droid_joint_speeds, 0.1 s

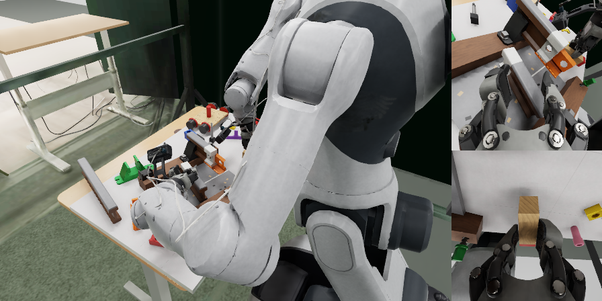R joints 6 -72 -44 -94 56 45 33, 264 -106 47, -25 -4 -97, 18 -98 0, 27. L joints 80 -45 -55 -83 41 -44 -2, 363 151 103, 37 -87 -31, -78 -48 41, 45. Camera -114 660 698, 44 -67 -60, -83 -55 0

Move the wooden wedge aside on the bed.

[0.07, -0.07, -0.11, 0.00, 0.18, -0.09, -0.09, 1.00, 0.00, 0.00, 0.00, 0.00, 0.00, 0.00, 0.00, 0.63]
